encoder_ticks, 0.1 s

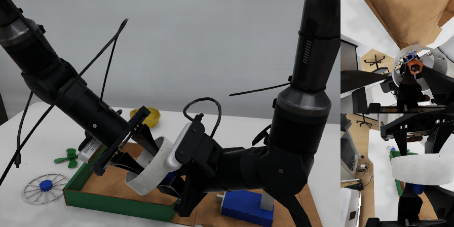R joints 41 118 -27 -22 -57 -19, 223 12 101, 34 79 -52, 94 -23 26, 34. L joints -26 103 -35 -91 39 -1, 221 41 130, 3 -74 -68, 84 -35 41, 35. Camera -167 -73 435, 88 18 -45, 20 -98 0
2510,3394,1740,1793,1399,1831,34,1750,3226,1647,1011,2495,2034,35

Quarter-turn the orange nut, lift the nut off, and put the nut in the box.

2507,3395,1741,1797,1398,1830,0,1762,3217,1649,1030,2498,1936,0
